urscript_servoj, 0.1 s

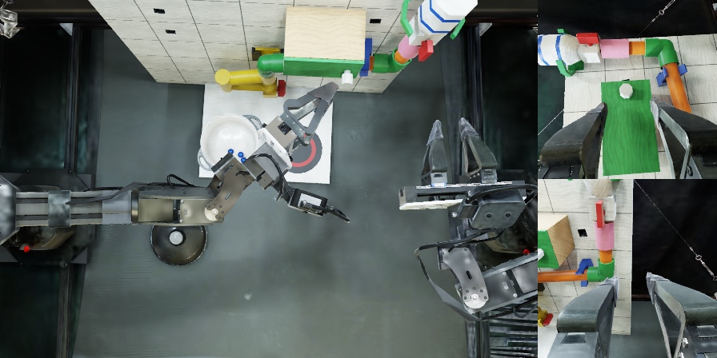R joints 23 -22 35 -80 108 106, 122 -236 358, 100 5 -8, 6 -100 2, 25. L joints 2 9 11 -69 -44 152, 170 -74 344, 66 -75 -1, -1 0 -100, 42. Camera -2 0 949, 9 1 -100, 1 -100 -1
servoj([0.3932, -0.3794, 0.6185, -1.3960, 1.8919, 1.8530]) # right
rq_move(161) # right
servoj([0.0432, 0.1582, 0.1897, -1.2026, -0.7695, 2.6489]) # left
rq_move(97) # left

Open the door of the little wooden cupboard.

rq_move(160) # right
servoj([0.0611, 0.1867, 0.1391, -1.2019, -0.7516, 2.6528]) # left
rq_move(100) # left
